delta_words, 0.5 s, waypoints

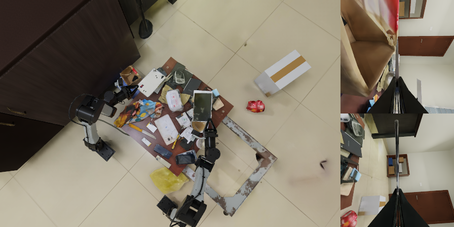R 206 1038 122, 1 1 100, 1 -100 1, 3. L -215 1201 356, 83 9 55, 6 -100 6, 7. Camera 1282, 0 99 15, 100 0 0

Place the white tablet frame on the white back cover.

R right 1 down 1 away 1 tipaway 0 close 3 L left 6 up 14 near 3 tipaway 1 tipright 1 close 7
